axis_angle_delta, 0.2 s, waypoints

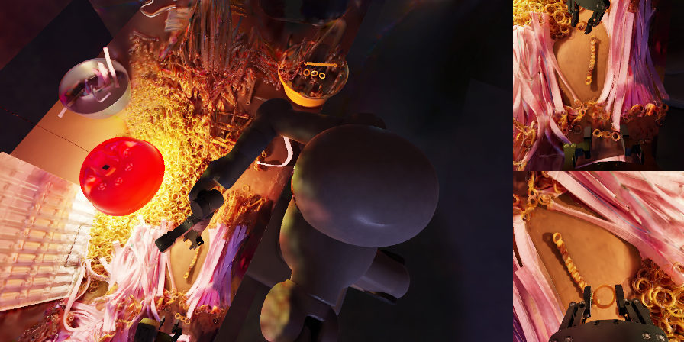R 369 199 79, 20 50 -85, 93 -37 0, 29. L 277 417 183, 14 -56 -82, -97 -25 0, 35. Camera 123 155 1014, 15 -31 -94, -90 -44 0

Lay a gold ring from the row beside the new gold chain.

right position: 1.2 3.2 -2.7; rotation: -0.79 -0.55 0.28 0.6; gripper: 1.3
left position: 0.0 0.0 0.0; rotation: 0.05 -0.60 -0.79 0.5; gripper: 3.6
